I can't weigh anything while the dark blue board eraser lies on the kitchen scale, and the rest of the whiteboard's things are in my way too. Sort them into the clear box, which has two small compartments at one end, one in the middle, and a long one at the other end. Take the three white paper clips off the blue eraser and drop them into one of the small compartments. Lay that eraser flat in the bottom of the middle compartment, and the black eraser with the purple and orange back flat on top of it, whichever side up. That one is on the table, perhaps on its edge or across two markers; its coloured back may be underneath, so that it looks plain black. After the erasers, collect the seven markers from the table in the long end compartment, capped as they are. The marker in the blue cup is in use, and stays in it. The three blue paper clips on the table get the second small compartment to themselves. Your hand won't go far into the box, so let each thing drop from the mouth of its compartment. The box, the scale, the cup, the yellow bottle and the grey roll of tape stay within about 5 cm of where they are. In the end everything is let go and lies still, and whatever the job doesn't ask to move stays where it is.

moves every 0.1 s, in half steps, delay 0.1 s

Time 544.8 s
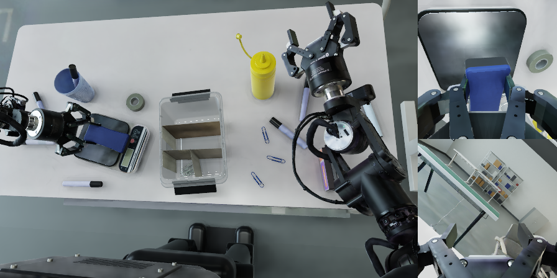C573 R524645346483505598574435517087e555620228 L389692303538592510528478594048e351584261

R438488470485494491500 L519430513516498497490
R432486471485494491500 L525424512518498497490
R457488483492496495500 L515452511512498497490
R457488483492494495500 L525456514512498497490
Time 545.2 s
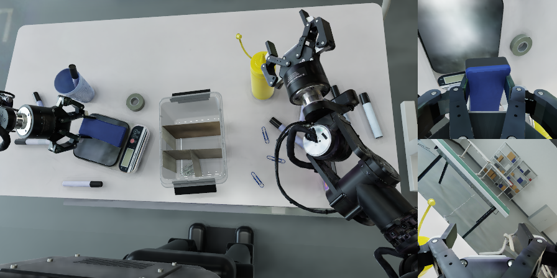C573 R513643341480516597570433525087e557617227 L393681304539590519527469591048e347576257

R446492476485494493500 L539450515516498497490
R428486471483492493500 L553438518518500495490
R455490481492494495500 L533460514512500497490
R453492483492494495500 L539464515512500497490
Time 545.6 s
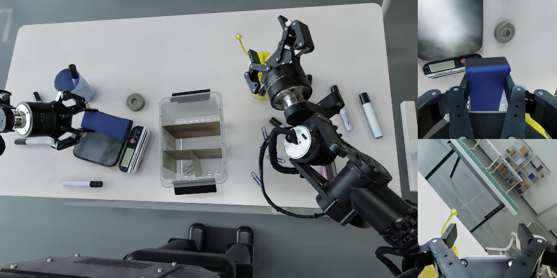C573 R503641336478525594566432534087e557615229 L400672306540588527526461588048e347572255

R442500476485494493500 L553460516514498497490
R424492471486490495500 L569452519518500495490
R449494481492492497500 L549468513512500495490
R449496481492492497500 L545470511510500497490
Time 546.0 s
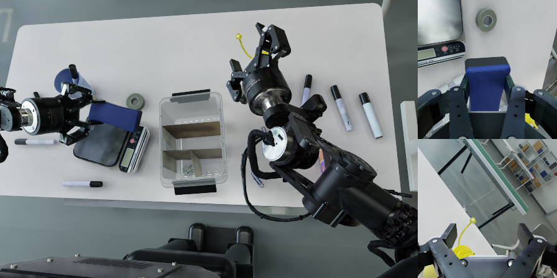C573 R493641332475535590561433542087e555614234 L409666309541584535524453585047e348569256

R440502474485492493500e485478539 L551464517514500497490
R422496469483488493500e484446561 L567454517516502495490
R453488485494492494500 L543472509510500497490
R455486487496492494500 L528482506506502498490
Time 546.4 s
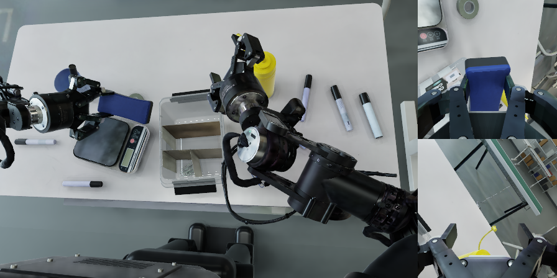C573 R482642327472544585556435552087e552607242 L418660311541581543523446581047e351568258

R442498476488492495500 L522484506506500498490
R426490473487488493500 L529478508508500497490
R453486487496492494500 L522486505
R453488485496490494500 L512492503
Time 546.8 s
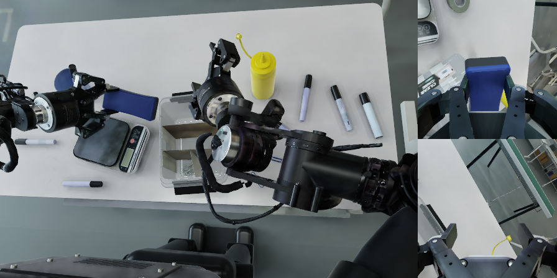C573 R471642322470553580551438560087e546597251 L421658312541579545523443579047e352568259

R440498476490490495500e457444539 L506494504
R426492473487488493500 L504494504
R453490487494492494500 L504494504
R455492487494492496500 L504494504
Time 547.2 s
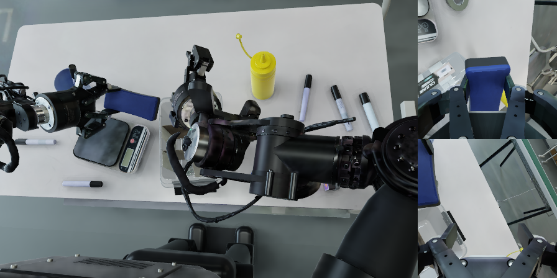C573 R460642317467560573545442568087e538588258 L421658312542579545523443579047e352568259

R444502476488490495500e451456523 L502496502
R428496471488486495500e440448526
R453492485496490496500
R455494485494490496500
